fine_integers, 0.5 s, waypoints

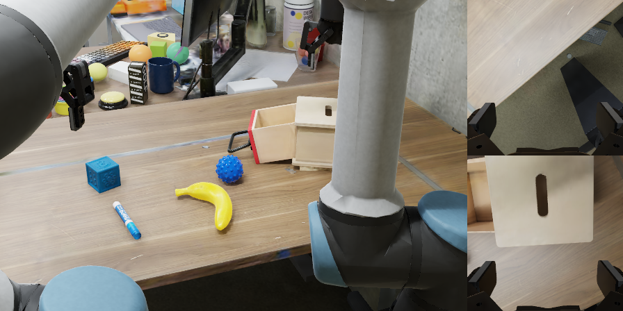R 538 -341 251, 0 0 -100, -51 -86 0, 85. L 322 257 319, -1 1 -100, -65 -76 0, 85. Camera -551 289 714, 82 -30 -48, -35 -94 0
53783,-34116,25085,30257,-8356,4,8490,32226,25684,31871,-29366,10937,134,8494

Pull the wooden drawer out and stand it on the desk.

59038,-36645,20667,30457,-7583,4,8490,32219,25687,31859,-29366,10937,139,8494
